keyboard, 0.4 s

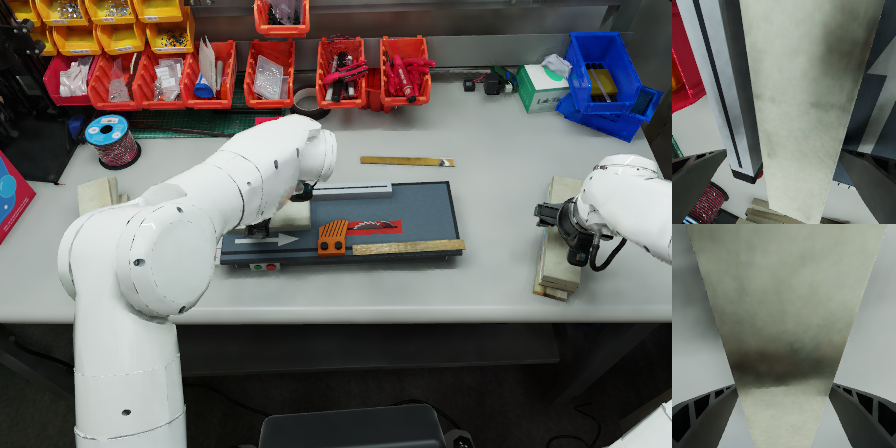R 402 818 559, 14 89 43, -95 0 30, 63. L -201 790 593, -42 86 29, 2 33 -94, 81. Camera 874, -3 82 57, 100 4 0

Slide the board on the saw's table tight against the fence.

R> a1 r26 s1 z18 L> f1 w7 i1
